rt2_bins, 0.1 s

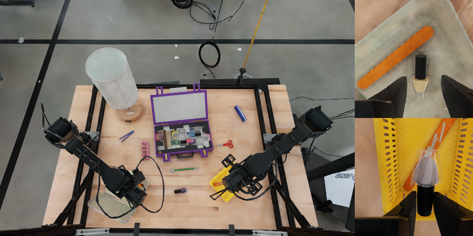R -145 -250 85, 1 0 -100, 75 66 0, 15. L -196 222 59, 0 0 -100, -83 -56 0, 33. Camera -299 4 1055, 41 1 -91, 1 -100 -1

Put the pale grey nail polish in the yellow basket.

0 127 127 128 128 128 128 255 128 128 128 128 128 128 152
